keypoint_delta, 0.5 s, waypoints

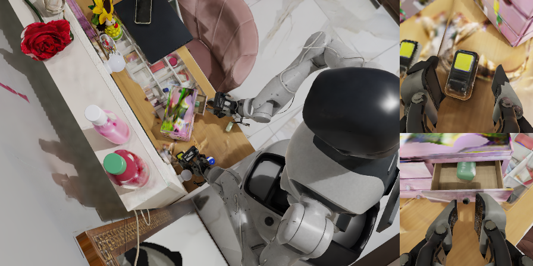R 33 1424 421, -91 39 16, 19 5 98, 21. L -62 1460 201, -67 57 48, 67 18 72, 60. Camera 1508, 0 98 21, 100 0 0

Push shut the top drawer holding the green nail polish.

R455498509500499505499499496 L500500500500500500500500500
